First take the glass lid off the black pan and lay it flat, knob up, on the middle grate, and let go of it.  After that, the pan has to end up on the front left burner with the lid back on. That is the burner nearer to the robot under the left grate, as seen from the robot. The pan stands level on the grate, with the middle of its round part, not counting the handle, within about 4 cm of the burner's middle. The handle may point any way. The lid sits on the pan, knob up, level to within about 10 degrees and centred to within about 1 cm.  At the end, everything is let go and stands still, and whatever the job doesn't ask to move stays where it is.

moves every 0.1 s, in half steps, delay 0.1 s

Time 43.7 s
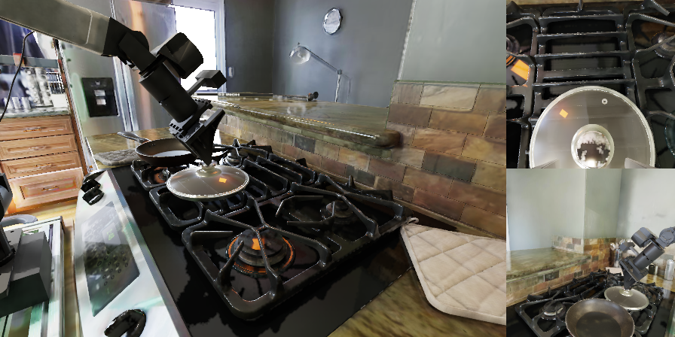C520 R475553390554578531551498414074

R515520508505500494500
R515520508
R513524509
R512528507
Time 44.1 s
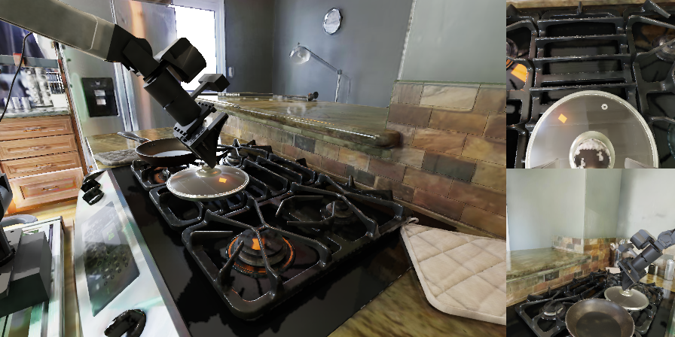C520 R477555391555577532551499414074

R512528507
R510522505
R507514504
R505510503
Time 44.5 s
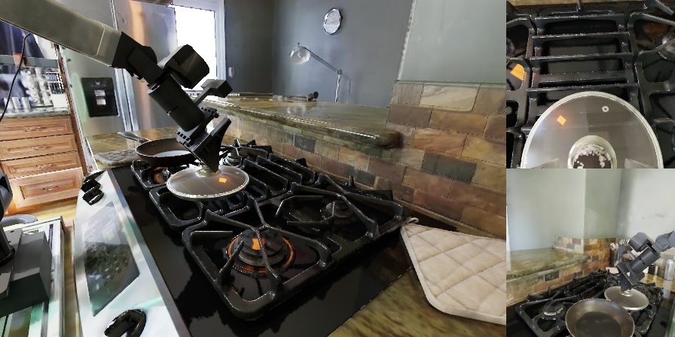C520 R477557392555577532551499414074

R505510503
R502510501
R502510501
R502508501
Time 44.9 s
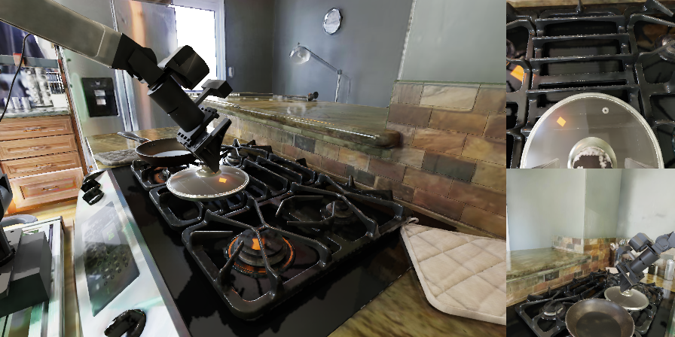C520 R478558392555577532551499414074

R502502501
R504498501
hold
hold
